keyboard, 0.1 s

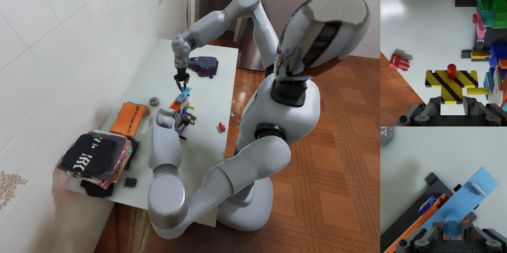R -49 787 825, 0 100 0, 96 0 28, 22. L -12 779 592, 33 71 62, -88 -1 48, 30. Camera 1041, 0 82 57, 100 0 0

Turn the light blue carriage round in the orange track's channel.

R> d4 w7 x22 L> x30
